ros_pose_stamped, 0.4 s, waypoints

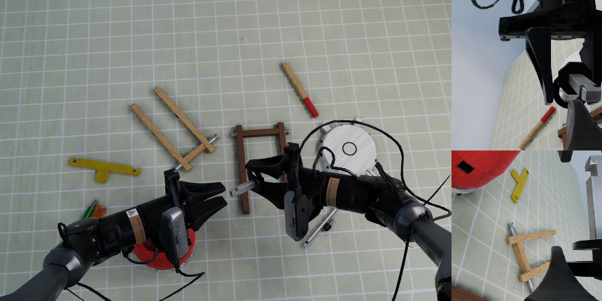R 315 -21 153, 34 88 -34, 60 8 80, 36. L 274 43 178, 36 -92 -18, -59 -7 -80, 22. Camera -5 42 1074, 37 -2 -93, -4 -100 0
right_pose: {position: {x: 0.3151, y: -0.0209, z: 0.1528}, orientation: {x: -0.365, y: -0.733, z: -0.572, w: 0.054}}
right_gripper: {position: 0.0360}
left_pose: {position: {x: 0.2739, y: 0.0430, z: 0.1783}, orientation: {x: 0.364, y: -0.676, z: 0.636, w: 0.079}}
left_gripper: {position: 0.0221}

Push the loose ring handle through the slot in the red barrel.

right_pose: {position: {x: 0.3047, y: -0.0116, z: 0.1231}, orientation: {x: -0.433, y: -0.751, z: -0.492, w: -0.085}}
right_gripper: {position: 0.0000}
left_pose: {position: {x: 0.2602, y: 0.0903, z: 0.1940}, orientation: {x: 0.399, y: -0.673, z: 0.612, w: -0.117}}
left_gripper: {position: 0.0561}
